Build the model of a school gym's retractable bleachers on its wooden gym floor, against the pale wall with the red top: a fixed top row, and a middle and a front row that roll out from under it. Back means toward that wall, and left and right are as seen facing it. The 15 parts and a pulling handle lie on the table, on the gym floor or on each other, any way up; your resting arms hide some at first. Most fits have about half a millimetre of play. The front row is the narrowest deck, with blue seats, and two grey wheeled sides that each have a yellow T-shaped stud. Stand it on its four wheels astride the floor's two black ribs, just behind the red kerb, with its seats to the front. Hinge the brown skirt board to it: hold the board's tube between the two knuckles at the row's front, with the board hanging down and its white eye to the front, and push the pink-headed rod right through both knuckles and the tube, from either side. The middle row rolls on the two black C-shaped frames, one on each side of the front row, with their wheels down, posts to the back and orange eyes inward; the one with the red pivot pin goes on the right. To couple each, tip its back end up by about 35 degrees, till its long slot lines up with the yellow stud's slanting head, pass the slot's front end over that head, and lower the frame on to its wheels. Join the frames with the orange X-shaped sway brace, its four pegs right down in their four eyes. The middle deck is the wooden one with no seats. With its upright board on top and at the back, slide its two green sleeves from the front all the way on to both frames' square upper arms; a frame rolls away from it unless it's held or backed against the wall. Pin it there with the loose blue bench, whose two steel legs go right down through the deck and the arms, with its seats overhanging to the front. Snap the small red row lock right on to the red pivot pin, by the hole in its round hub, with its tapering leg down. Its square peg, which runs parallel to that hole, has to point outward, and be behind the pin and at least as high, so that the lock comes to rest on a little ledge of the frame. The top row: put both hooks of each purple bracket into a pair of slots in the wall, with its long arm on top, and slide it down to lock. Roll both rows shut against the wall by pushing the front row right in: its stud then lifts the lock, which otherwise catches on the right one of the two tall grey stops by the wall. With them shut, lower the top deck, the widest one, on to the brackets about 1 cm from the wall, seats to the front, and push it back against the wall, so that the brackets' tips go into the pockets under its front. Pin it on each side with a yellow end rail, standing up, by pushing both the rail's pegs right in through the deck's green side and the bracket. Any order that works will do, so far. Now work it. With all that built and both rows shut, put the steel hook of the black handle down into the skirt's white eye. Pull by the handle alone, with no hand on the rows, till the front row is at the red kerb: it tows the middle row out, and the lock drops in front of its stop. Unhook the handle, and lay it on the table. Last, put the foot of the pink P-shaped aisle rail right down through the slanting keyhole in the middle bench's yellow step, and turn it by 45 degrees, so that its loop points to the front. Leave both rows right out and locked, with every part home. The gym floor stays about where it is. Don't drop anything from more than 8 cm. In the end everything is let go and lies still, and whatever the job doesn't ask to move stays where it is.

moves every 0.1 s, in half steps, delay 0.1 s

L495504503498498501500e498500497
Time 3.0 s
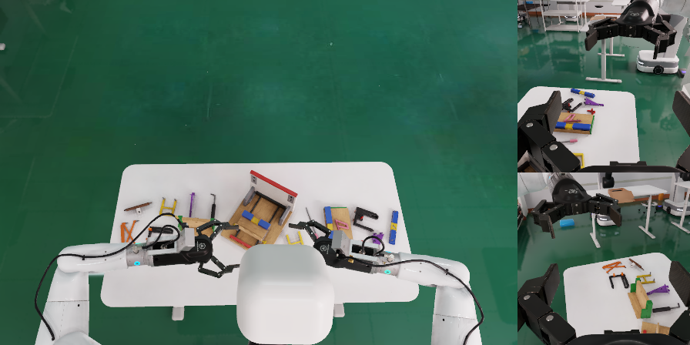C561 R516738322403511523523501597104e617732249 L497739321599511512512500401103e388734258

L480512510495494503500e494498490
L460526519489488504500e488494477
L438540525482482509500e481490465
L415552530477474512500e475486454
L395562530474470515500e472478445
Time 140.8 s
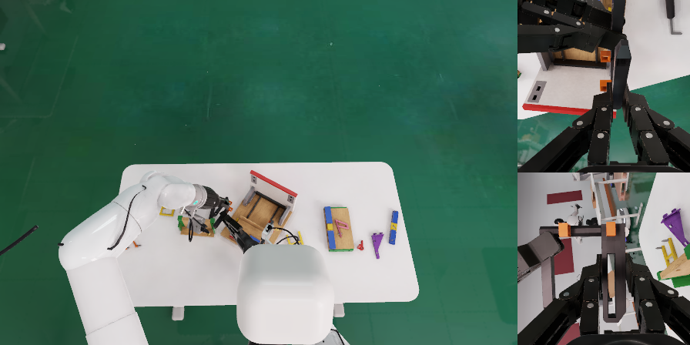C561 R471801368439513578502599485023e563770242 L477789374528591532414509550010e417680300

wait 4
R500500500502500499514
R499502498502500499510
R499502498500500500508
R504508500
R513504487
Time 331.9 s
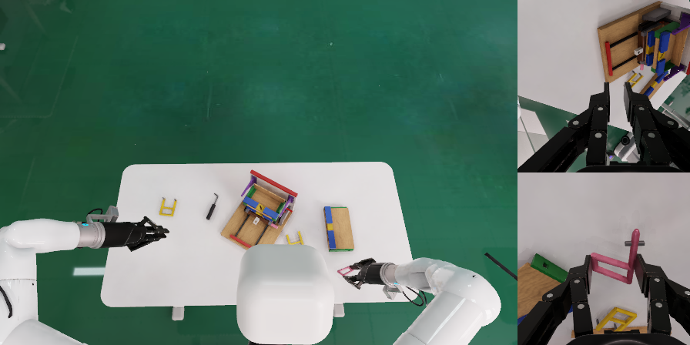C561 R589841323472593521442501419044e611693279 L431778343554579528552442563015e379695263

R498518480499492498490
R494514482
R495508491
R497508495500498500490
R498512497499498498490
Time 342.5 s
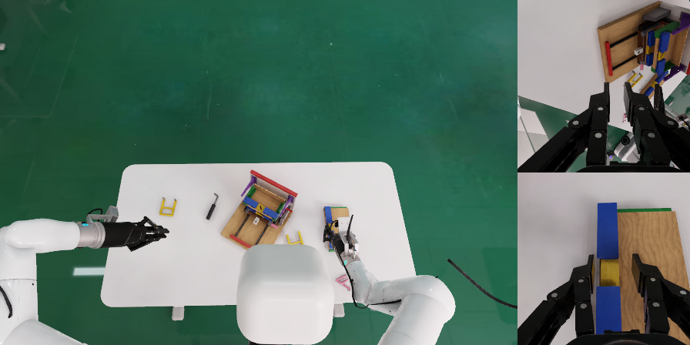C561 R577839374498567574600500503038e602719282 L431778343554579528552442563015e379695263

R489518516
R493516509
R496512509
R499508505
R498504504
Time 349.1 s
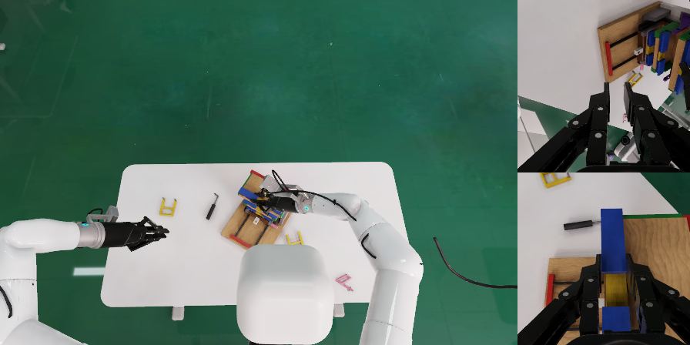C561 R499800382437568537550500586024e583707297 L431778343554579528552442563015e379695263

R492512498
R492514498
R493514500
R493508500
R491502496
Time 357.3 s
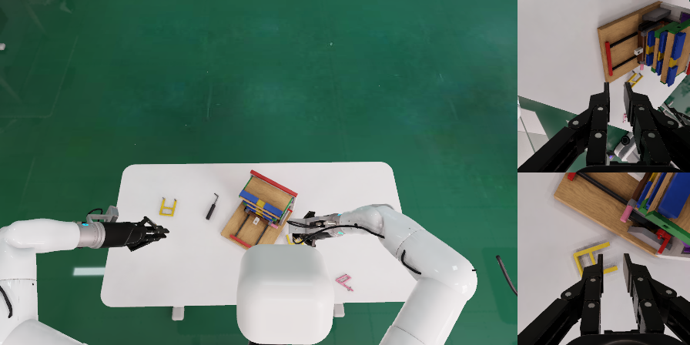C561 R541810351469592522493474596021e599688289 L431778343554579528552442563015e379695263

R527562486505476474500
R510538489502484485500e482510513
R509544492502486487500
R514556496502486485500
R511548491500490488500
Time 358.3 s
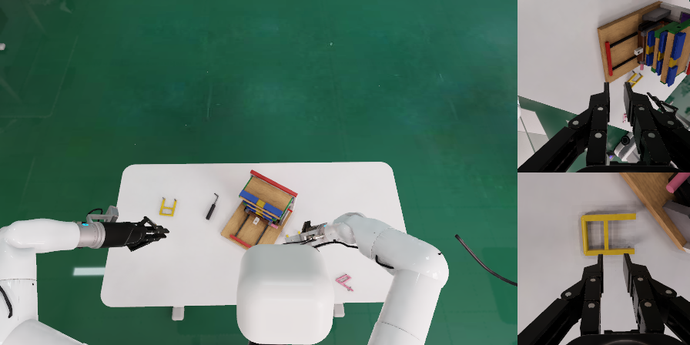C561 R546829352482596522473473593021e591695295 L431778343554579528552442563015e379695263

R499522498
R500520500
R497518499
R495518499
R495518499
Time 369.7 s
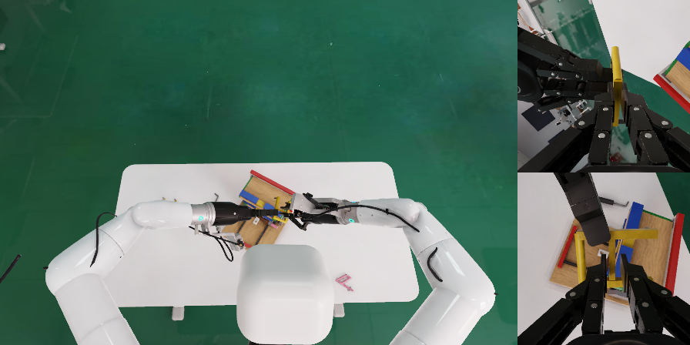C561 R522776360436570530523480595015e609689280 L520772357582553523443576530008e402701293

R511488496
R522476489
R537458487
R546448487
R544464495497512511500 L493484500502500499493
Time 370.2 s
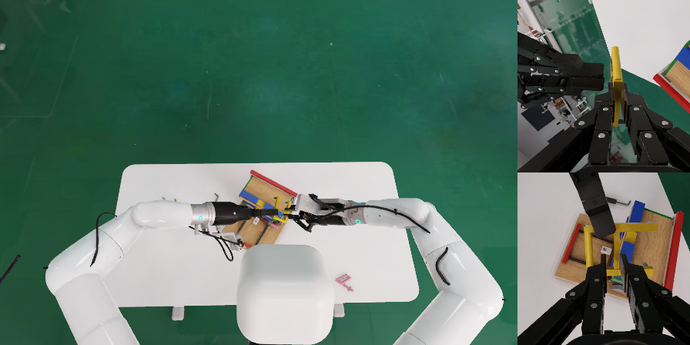C561 R528770356436571529522481596015e612689277 L520772358582553523442576530008e402701292

R536484502493524520500 L486468499503500498493
R546504496488528523500 L477448500508504498493
R554506493488528523500 L471436499511506496493
R565506496488530523500 L471446510522508501493
R569506494487530524500 L471464517533510508493
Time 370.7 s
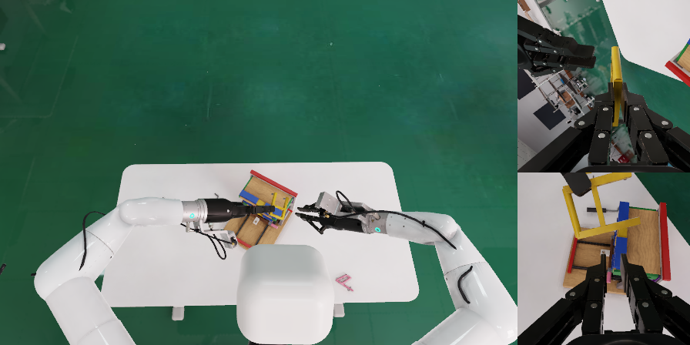C561 R537767356429560538544496590015e620693266 L516760358584549524445574540008e398698290

R570508493487530524500 L478478518537514511493
R570510488488528523500 L480486521535512512493
R572510487487528522500 L482494520533512513493
R574510488486530523500 L485494518535514512493
R573508489487528524500 L486496520535512512493
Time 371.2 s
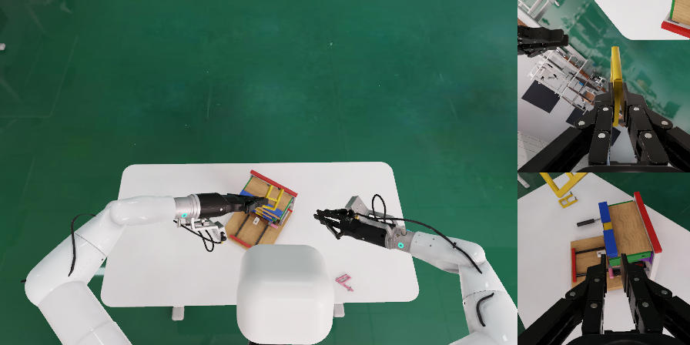C561 R554767354428548551565519574015e626699252 L511756363582549531446546570008e395697287

R572510487487528524500 L485502518533512513493
R571512486486528523500 L488502519534512514493
R571512486486528523500 L489504521533512516493
R570510488487528522500 L488504519533514516493
R566512486487528522500 L489504521533514516493e498520497
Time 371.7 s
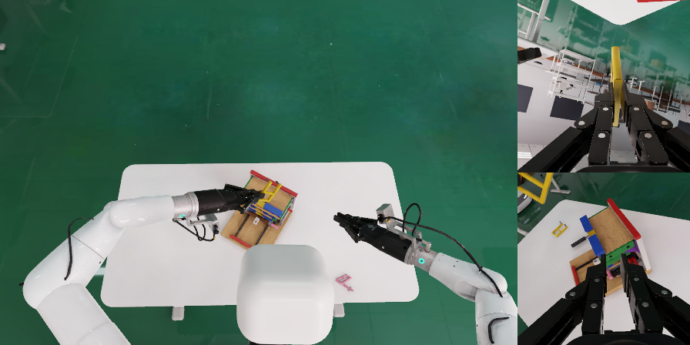C561 R569767352433538563574541554015e628701242 L508756368579550536451514586008e395699286

R565512484486528523500 L489510521533512516493e498520497
R565512484486528523500 L490516518533512516493
R557512487487528522500 L488514519531512517493
R549514485486526523500 L486510523532512518493
R536514486488522519500 L488510523532512518493
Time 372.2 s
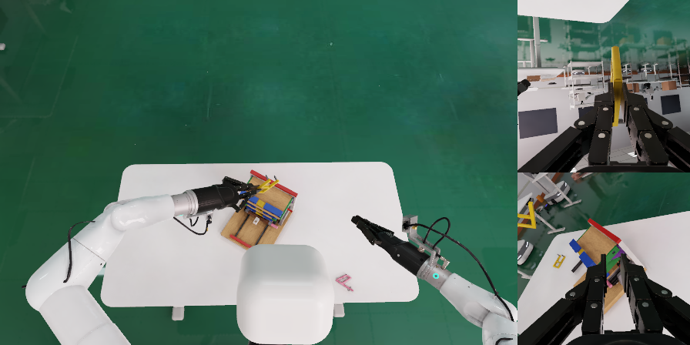C561 R582767351441532574573561531015e630701235 L505758374576550542463480591008e394702286

R524510490491518512500 L490512522532512518493
R512508493494508506500 L490514522532512518493
R509506495 L492514521530512519493
R504502500 L490514522530512519493
L491514524531512521493
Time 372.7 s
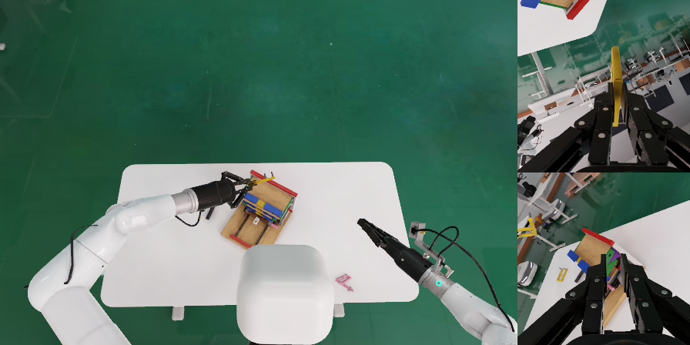C561 R584769350444532576572565525015e630700233 L502760380572550548477452584008e395704286

L488518523531510521493
L488516523531512521493
L486518523529512522493
L483518526529510522493
L487520524529512522493
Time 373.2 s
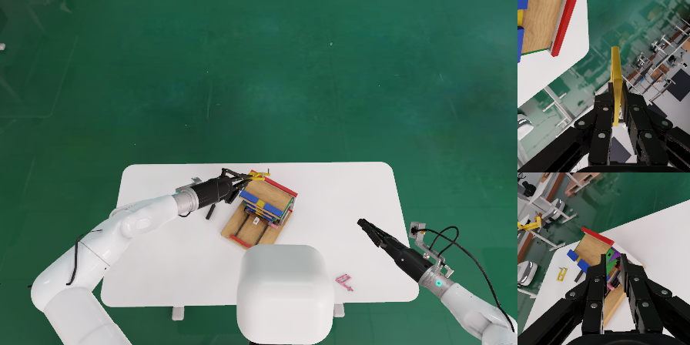C561 R584769349444532576572565525015e630700233 L498764388567549556500425566008e395706286

L487524522528512523493
L486522523528510523493
L486520523528510523493
L487522522528510523493
L487522522529510525493
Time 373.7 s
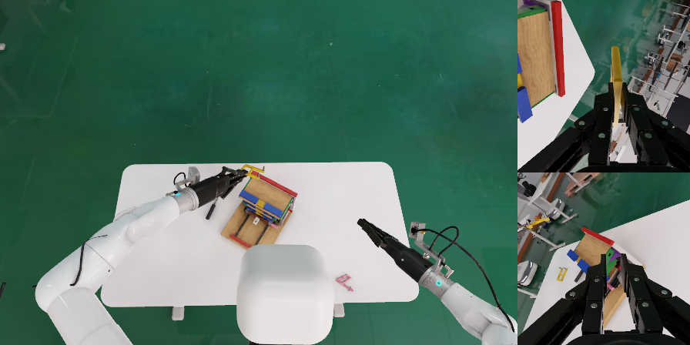C561 R584769350444532576572565525015e630700233 L494768394563548562521413545008e396709286

L487522517527512526493
L489520516527512526493
L485522518527510526493
L488522514528512528493e502522496
L491520512527512526493e504524495
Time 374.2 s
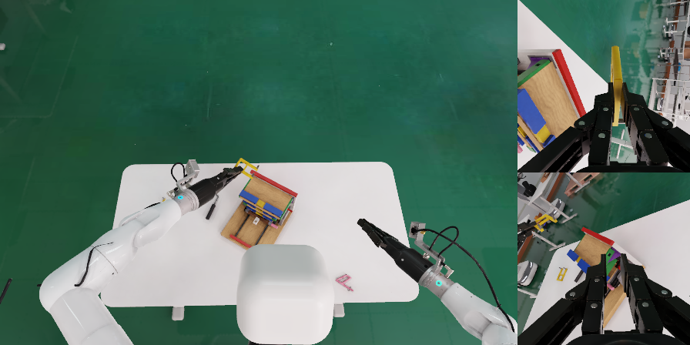C561 R584769350444532576572565525015e630700233 L490773399558546568546413519008e396712286

L490524511524512525493
L488526512525512527493
L488522514525510527493
L487524510526510529493
L488530507526510529493
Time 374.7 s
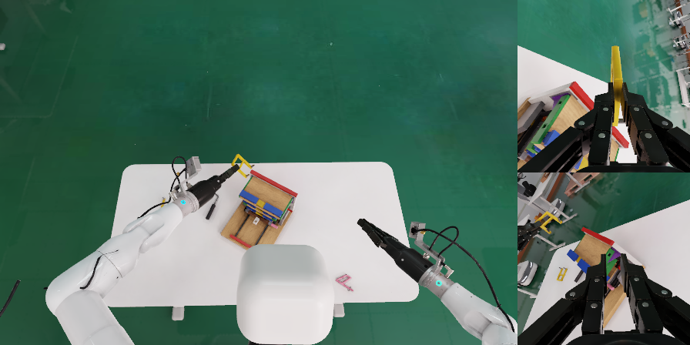C561 R584769350444532576572565525015e630700233 L486776404553542573567426493008e397719284

L488536503524510528493
L489536502524510528493
L488532503524510528493
L488536500522510529493e508534486
L490534499522510529493
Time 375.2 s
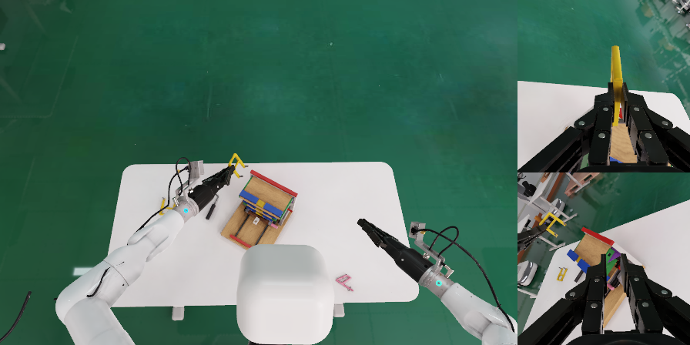C561 R584769350444532576572565525015e630700233 L482783406549538578582450472008e399729280

L493530500525510530493
L495534496522512529493
L499540491522512529493
L500538493524510528493
L508548486521510527493
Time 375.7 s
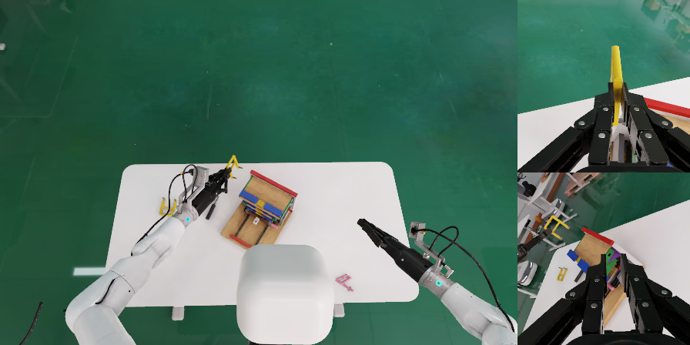C561 R584769350444532576572565525015e630700233 L479788407547532582588483456008e402738276

L517554481514510520493
L521544480508508509493
L519534484504506507493
L516526488504504507493
L514518492505502504493
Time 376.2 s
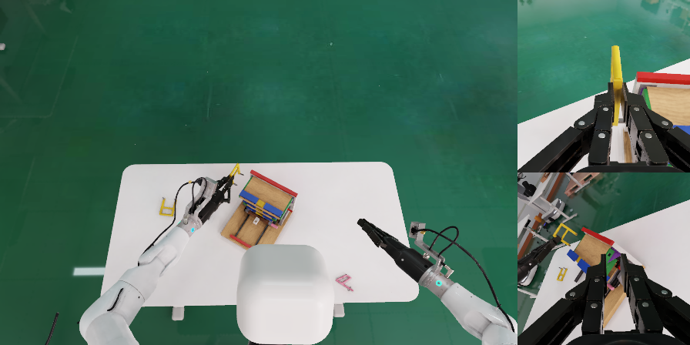C561 R584769350444532576572565525015e630700233 L482797404548531582587498451008e407746272

L512514493
L513514490501504502493
L512510493
L512510493
L515510491504504502493
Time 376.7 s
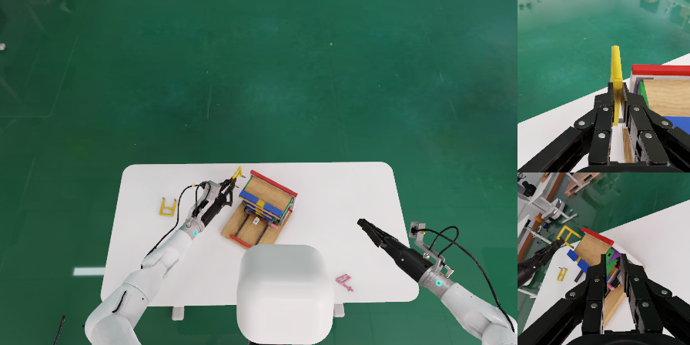C561 R584769350444532576572565525015e630700233 L484800403549530582586500449008e409749271

L512508493
L506506494
L503500498
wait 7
L501504497497500499493
L502504496
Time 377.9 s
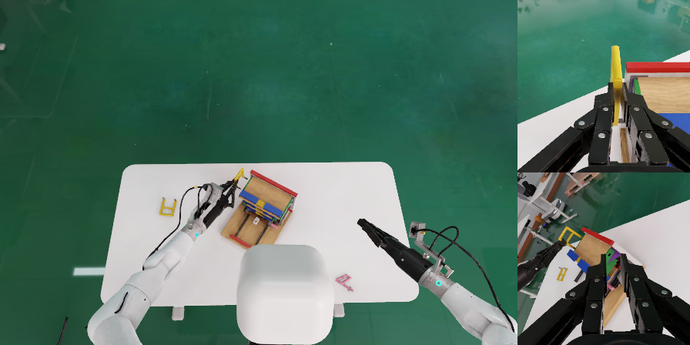C561 R584769349444532576572565525015e630700233 L486802402550530581585500448008e410750270

L503500498
L503498498
L506500494
L507500496
L507502496
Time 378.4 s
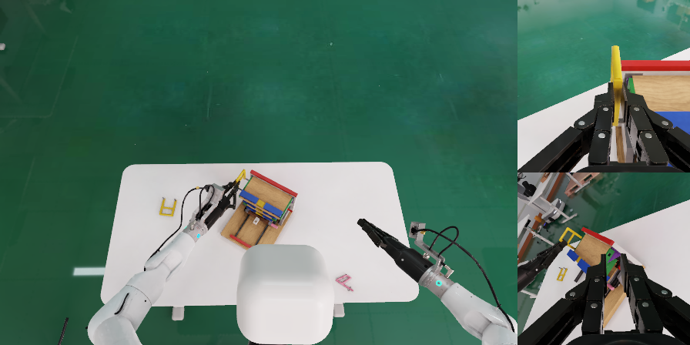C561 R584769349444532576572565525015e630700233 L487801401550530581585500448008e410750270

L507500496
L509500495
L510500494
L512500493
L514500492
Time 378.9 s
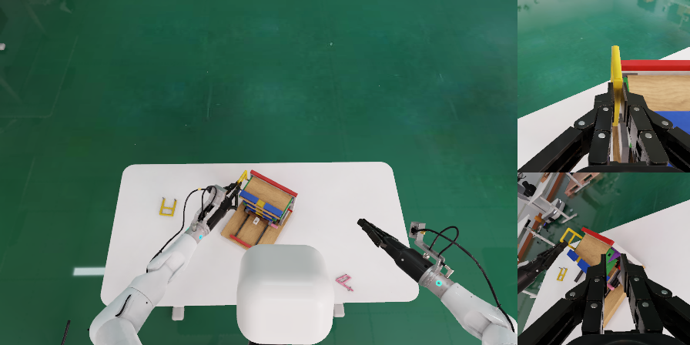C561 R584769349444532576572565525015e630700233 L489802400550531581585500448008e411752269

L512500493
L512500493
L510500494
L509500495
L509500495
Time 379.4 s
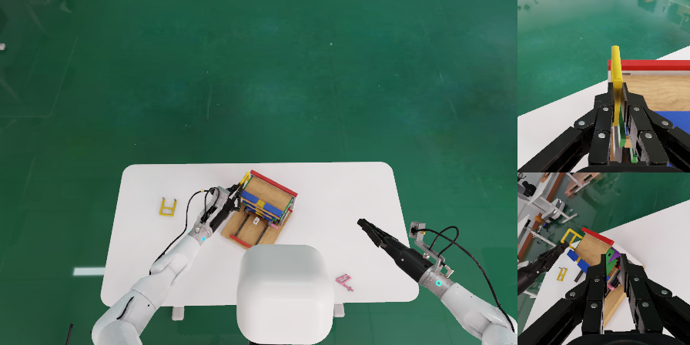C561 R584769349444532576572565525015e630700233 L491802399549531582586500448008e412753268

L507500496
L507500496
L508500498
L508500498
L507500496
L507500496
L507500496
L500500500
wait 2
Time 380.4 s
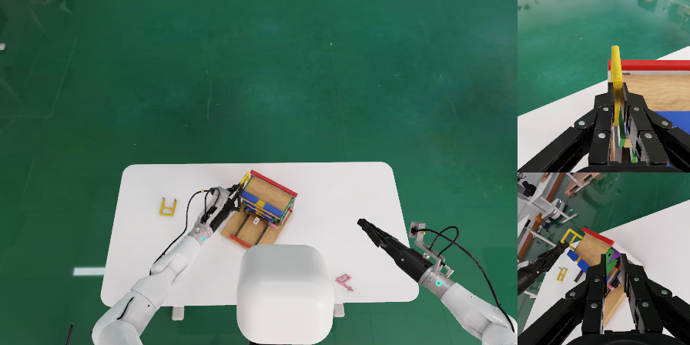C561 R584769349444532576572565525015e630700233 L491802399549530581586500448008e412753267

hold
hold
L497500502500500500522
L491500505500500500522
L489500504500498500517
L484498505500498500505
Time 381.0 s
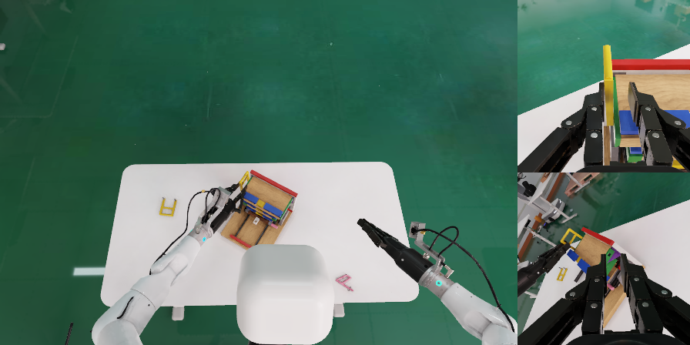C561 R584769349444532576572565525015e630700233 L491801398550530581585500448028e411753267

L481498492
L476494487
L474496492
L475500494
L477498493
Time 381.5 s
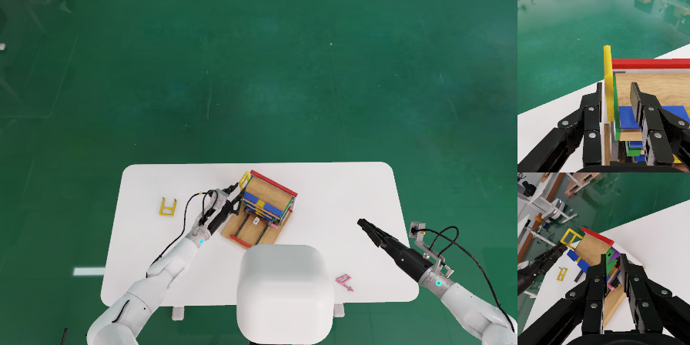C561 R584769349444532576572565525015e630700233 L490800396551530581585500447029e409752265

L478498490
L478500490
L479500492
L477500493
L478500494
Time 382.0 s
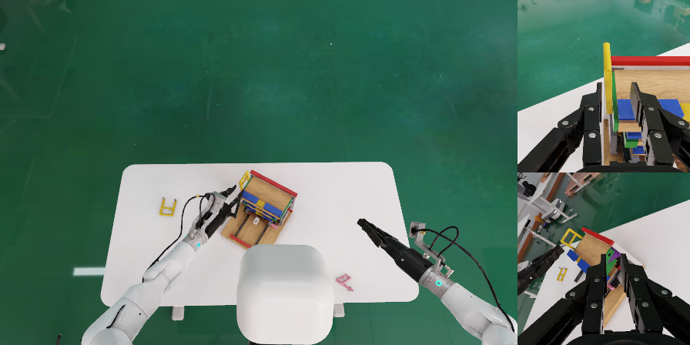C561 R584769349444532576572565525015e630700233 L488799392551530581585499447029e407752262

L481500500
L486502504
L487502505
L489500504
L489500504
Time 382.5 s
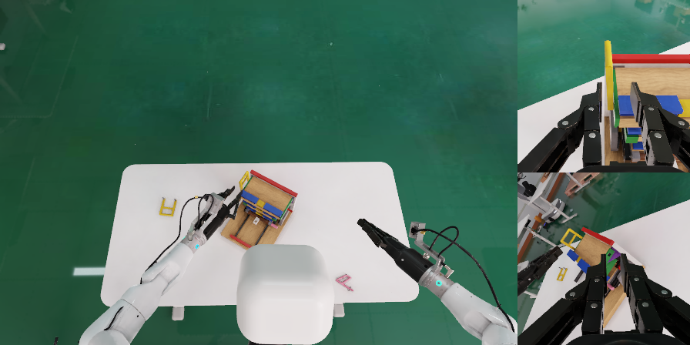C561 R584769349444532576572565525015e630700233 L487799392550530581585499448029e406752261

L490500503
L494500501
L497500502
hold
hold
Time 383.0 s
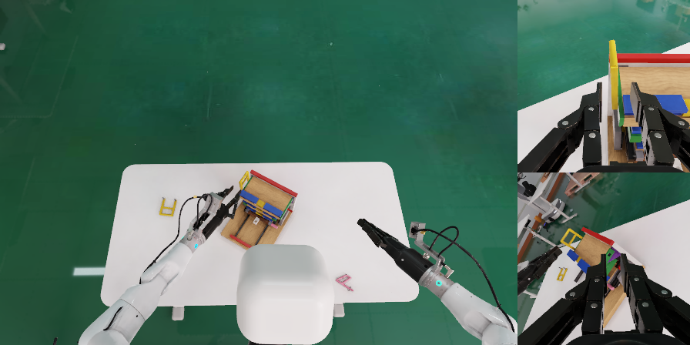C561 R584769349444532576572565525015e630700233 L486799392550531581585500448029e404750263

hold
L497496499501502506500
L496490498503506512500
L491484496505514520500
L482482497508518525500
L466480506510518529500
L465484507511520531500
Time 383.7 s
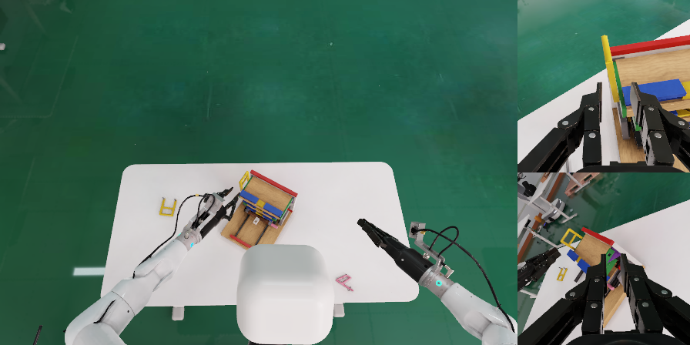C561 R584769349444532576572565525015e630700233 L484799389553537576577517438029e398740268

L460486510510520532500
L459486513510520532500
L458484516511520531500
L460486515511522531500
L463492513511522531500
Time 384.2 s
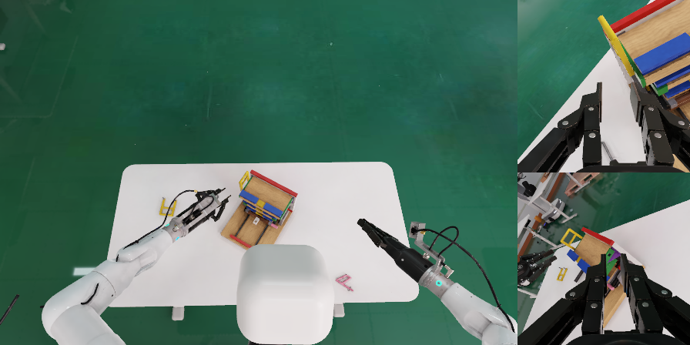C561 R584769349444532576572565525015e630700233 L475801389556548568555540426029e393722277

L467490515512522532500
L468496510511522531500
L471496510510522529500
L469502507509522530496
L471504506510522532500
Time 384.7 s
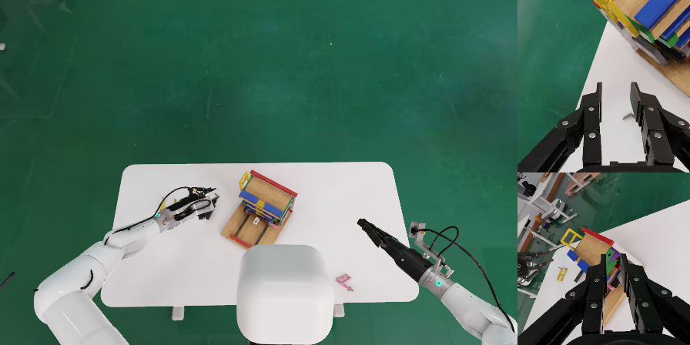C561 R584769349444532576572565525015e630700233 L465803390553559561526558422028e394710283

L471504506511522531500
L471508506509522530500
L467512503507522531500
L470510504509524530500e510486513
L472512503509524530500e509492511
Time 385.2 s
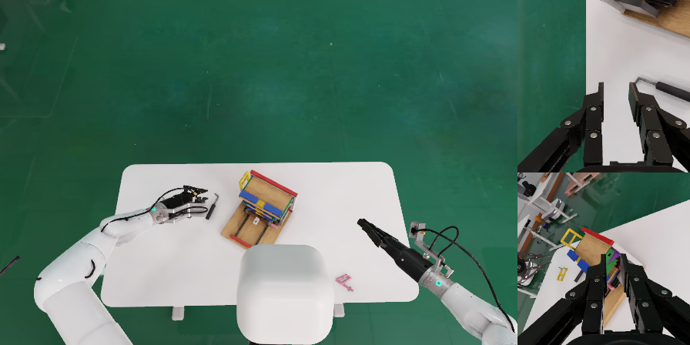C561 R584769349444532576572565525015e630700233 L456807391546568556493566425025e396703288

L468518501507522531500
L469518500507522531500
L469516502509522530500
L468518501509522530500
L465522500507522531500
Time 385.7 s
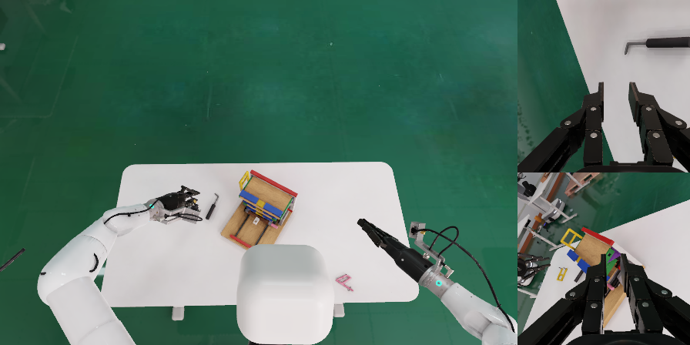C561 R584769349444532576572565525015e630700233 L446812390537576553460564435025e399701290

L466522502508522533500
L470520501510522532500
L474522499509524530500
L470524501507522531500
L468526501507522531500
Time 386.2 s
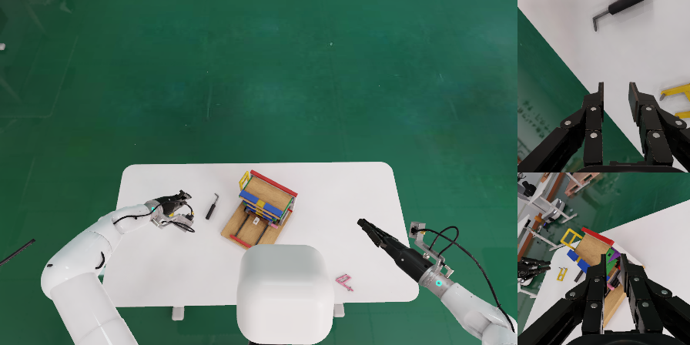C561 R584769349444532576572565525015e630700233 L434820390522582553429551451025e403698293

L475524501509524530500
L472528500507522531500
L473530498507522531500
L479528501509524530500
L479532501507524531500
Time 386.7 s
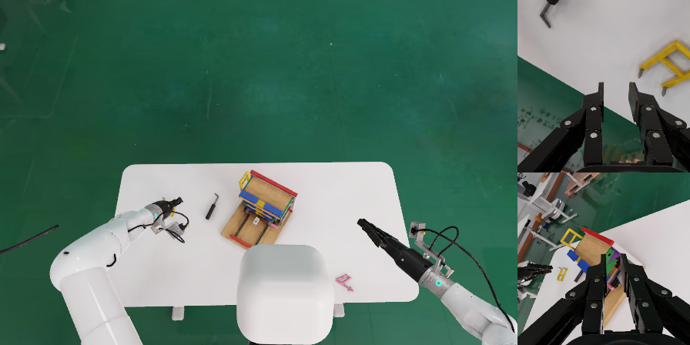C561 R584769349444532576572565525015e630700233 L426826390511583555411533468025e409697297

L480534502507522531500
L489532502507522528500
L503522501504516519500
L504520502502512515500
L499518505504512514500
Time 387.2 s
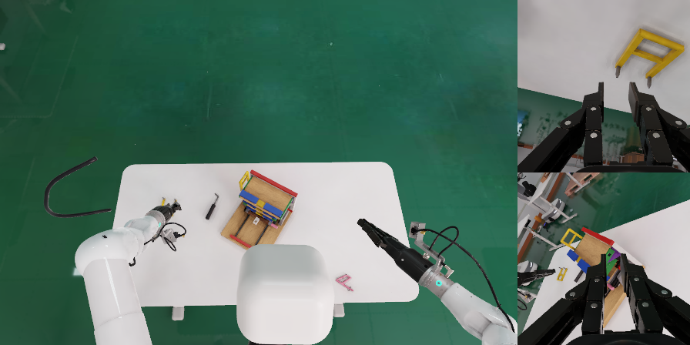C561 R584769349444532576572565525015e630700233 L420832391501581558402514483025e420698303

L499520503503512512500
L498518501503510512500e543516514
L498514501501506509500e539512511
L511514503501508509500
L504512507502510511500
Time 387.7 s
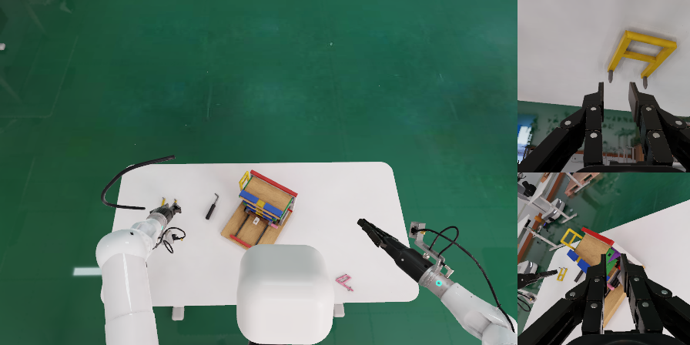C561 R584769349444532576572565525015e630700233 L418836392497580561401504490025e428702306

L505516504502510511500
L502512503502506508500
L506508499
L505504497
L502504496
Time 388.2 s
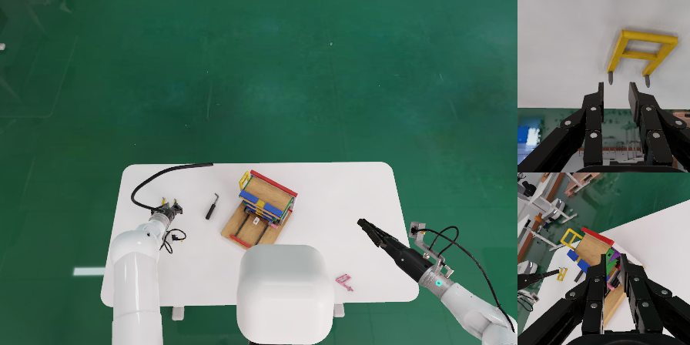C561 R584769349444532576572565525015e630700233 L419837393496578562400499495025e432706307

L501502497
L501502497
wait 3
L498522513497500499494
L498544527497500499494
L484546524
L477544509
